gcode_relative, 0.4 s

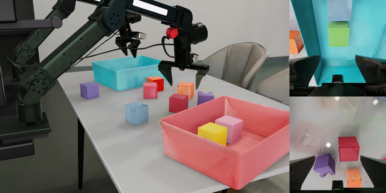R 526 -161 119, 19 17 -97, -60 80 2, 96. L 516 330 151, 23 4 -97, -20 98 0, 74. Camera -32 -1060 415, 39 87 -31, 91 -41 0

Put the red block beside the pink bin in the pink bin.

T1 G91 G1 X-0.6 Y24.2 Z-12.2 A-0.3 B-0.1 C1.5 S96.8
T2 G91 G1 X0.1 Y0.0 Z0.7 A0.0 B-0.1 C0.1 S74.2
